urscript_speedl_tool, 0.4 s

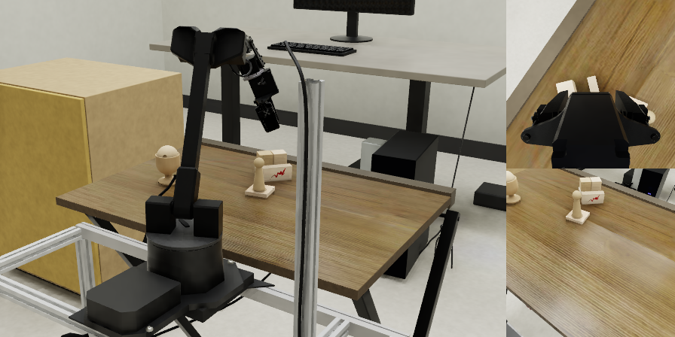R 34 328 1203, 37 93 -1, 0 -1 -100, 52. Camera 449, 0 33 94, 100 0 0

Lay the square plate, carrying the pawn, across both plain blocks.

speedl(in_tool([-0.045, 0.084, -0.037, -0.10, 0.33, 0.27]), a=5)
rq_move(0)
